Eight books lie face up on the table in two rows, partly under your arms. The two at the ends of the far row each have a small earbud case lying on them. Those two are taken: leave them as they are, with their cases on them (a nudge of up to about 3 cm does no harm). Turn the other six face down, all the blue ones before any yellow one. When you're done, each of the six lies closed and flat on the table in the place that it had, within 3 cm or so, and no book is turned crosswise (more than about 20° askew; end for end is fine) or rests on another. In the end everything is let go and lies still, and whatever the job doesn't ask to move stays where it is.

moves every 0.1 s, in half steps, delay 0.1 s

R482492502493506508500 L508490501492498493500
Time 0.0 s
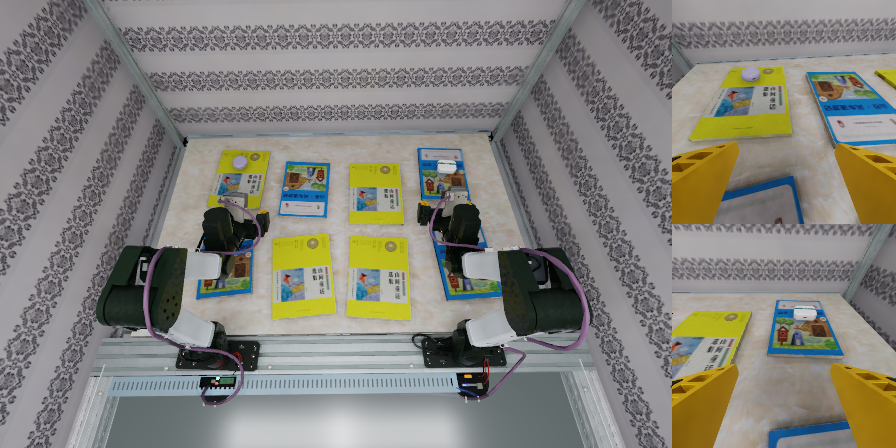C560 R577690378505537593600497496093 L435693377509544589599502489093

R465484501487514516500 L516480502484498487500
R425468505480516524488 L530458505474500479488
R396446508480516529488 L544432513471500471488
R372456509473514530484 L552426516468504466484
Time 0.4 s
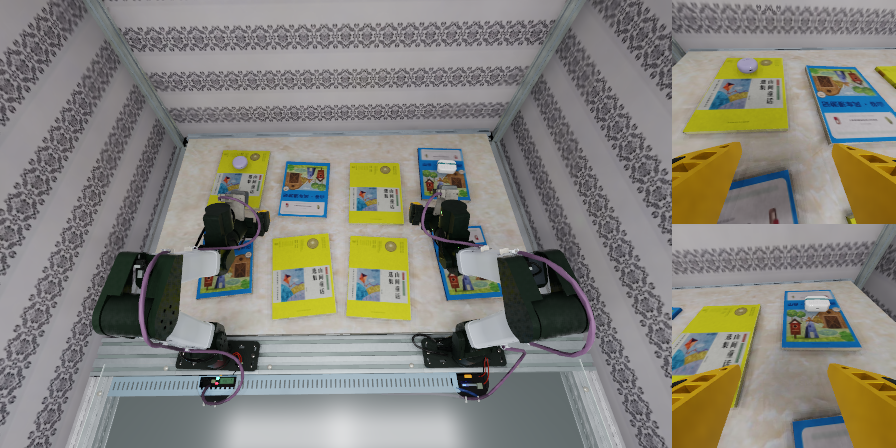C560 R564688379500546589600505497082 L437689378511552585599495490082

R363482504466512532490 L555442509465506464490
R355500503461506532485 L555482502458510464485
R351516501461502532490 L558506501456512463490
R341524499460496531484 L558518506455516463484
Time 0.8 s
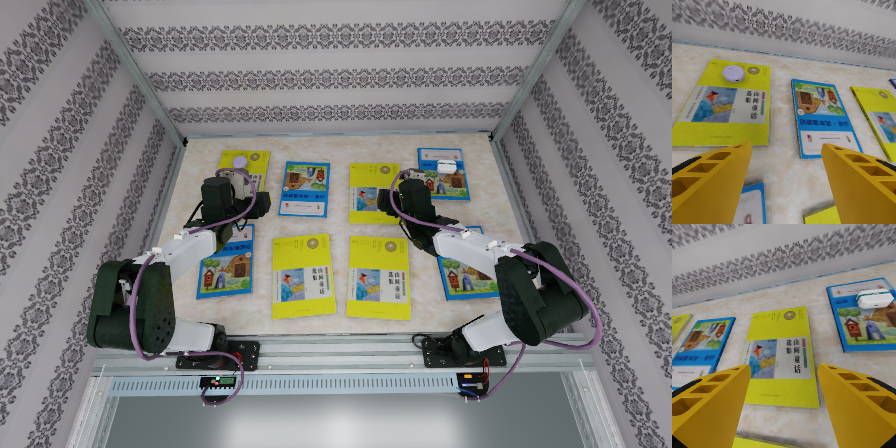C560 R540682381489554583598521500065 L442681382520559578598480490065

R330520501463492535489 L559522508455518463489
R333516505468488532486 L552514510462518466486
R341516504470484531491 L547506512470518467491
R376518504479486526491 L539510511479514472492
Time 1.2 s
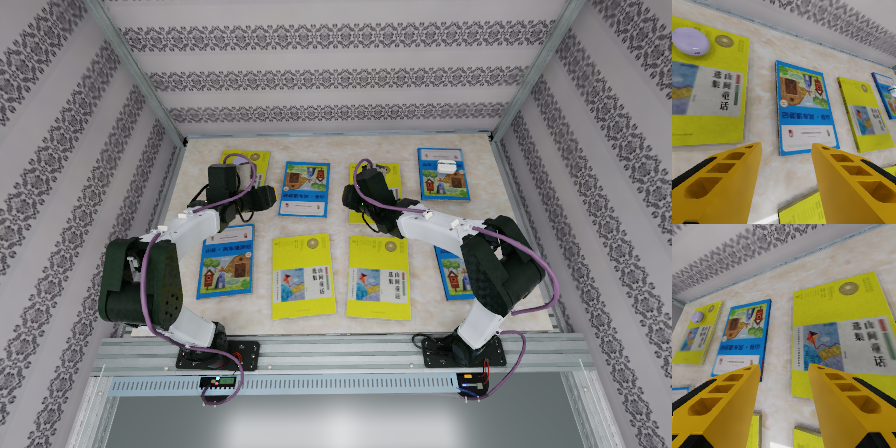C560 R512685383474564572593536502046 L450685385535568564593464488046

R400516508486488520495 L527512513483512478500
R424516508493492519495 L519516516492510482495
R429514515499492519500 L514514525500508485500
R444522512500494515500 L510526517501506487500
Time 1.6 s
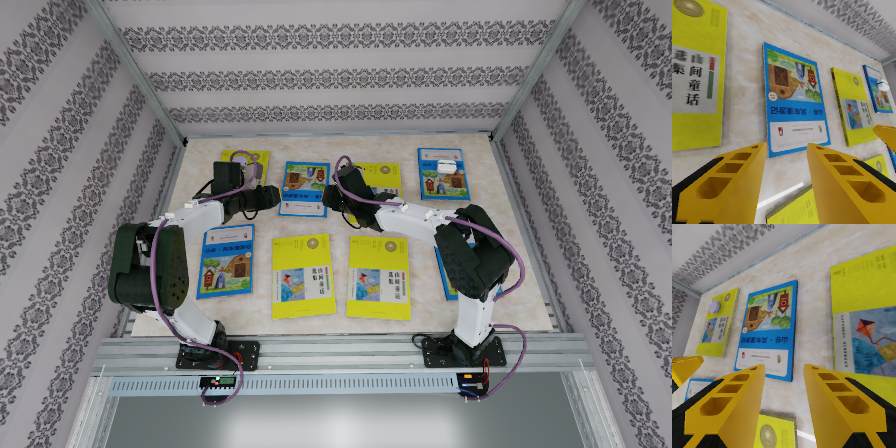C560 R497689384464566565590544505038 L454689385544571556589456487038

R452526511504494512500 L508534512502504490500
R470532505503496508500 L507534509502502490500
R481536499502498505500 L505536504501500492500
R488538497 L505532504500500494500
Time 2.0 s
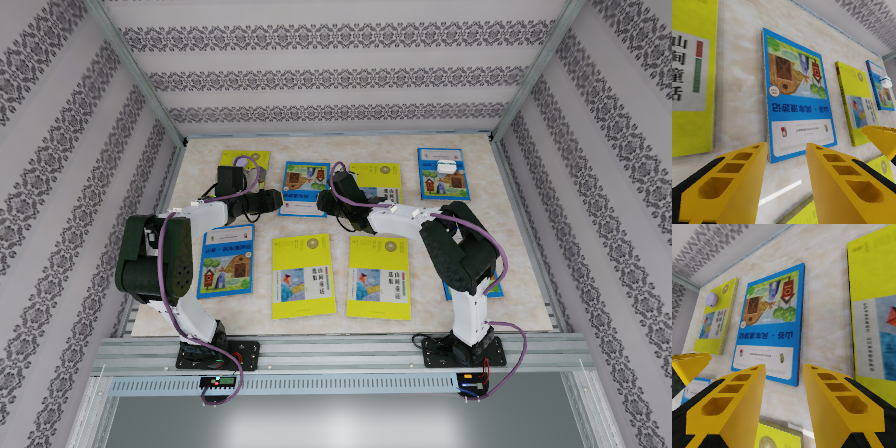C560 R493696384461566564588547506037 L455696386546571554588454487038

R491544494 L505528504502502494500
R491546496 L506526507504502495500
R489542496 L507530505504502495500
R489538496 L506530502
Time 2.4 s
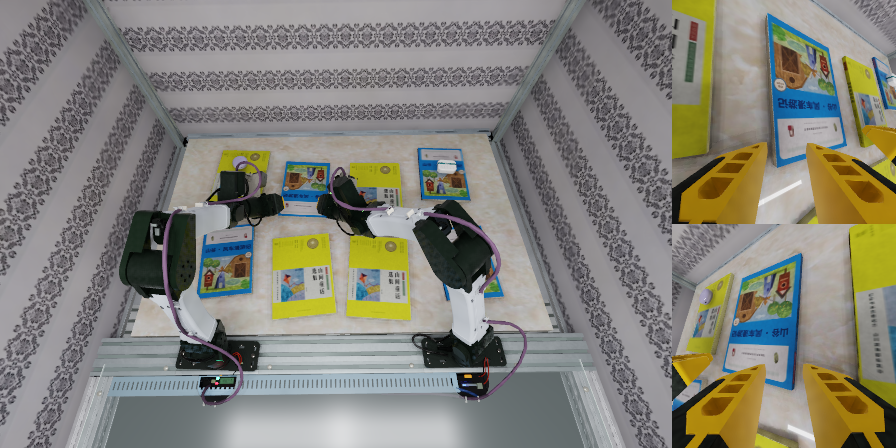C560 R493701384461566564588547506037 L455701386546571554587453487038

R491536496 L507528503
R491534496499500502500 L507526503501502496500
R493534497 L507522503
R497536492498500499500 L504524500500500496500
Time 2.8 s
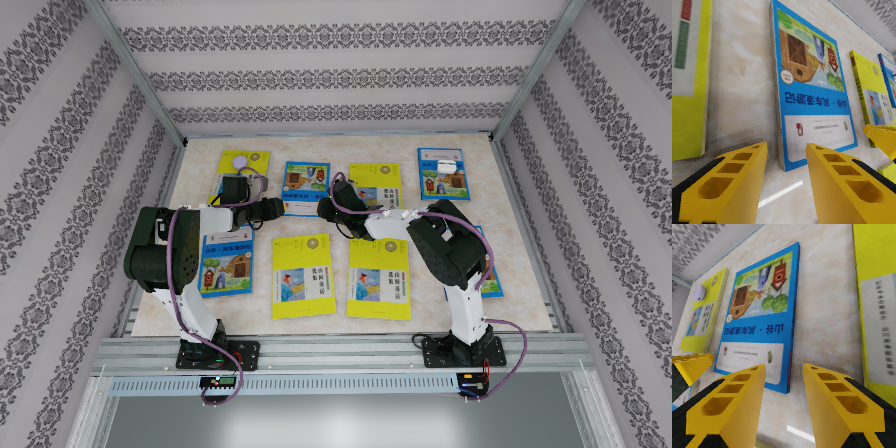C560 R493705384461566564588547506037 L455705385546571554587453487038

R498538488494500498500 L504524495497500497500
R507556477488500493500 L500536483490500498500
R514570469483500489500 L498552471481498499500
R520580461480498486500 L495560464476498501500
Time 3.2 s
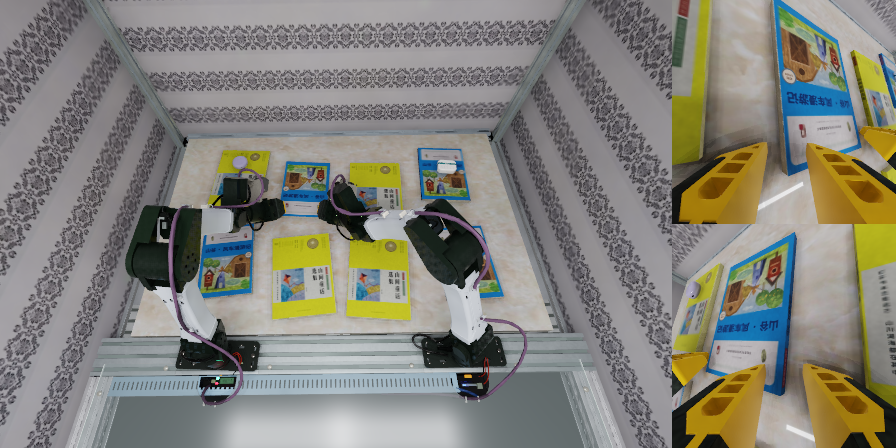C560 R493707384461567563588546505037 L455706386546570555587453486037

R527592453475498482500 L494568455471498502500
R527592455475498482500 L494568455471496502500
R525592454475498482500 L494568455471496502500
R527592455475498482500 L494568455473498502500
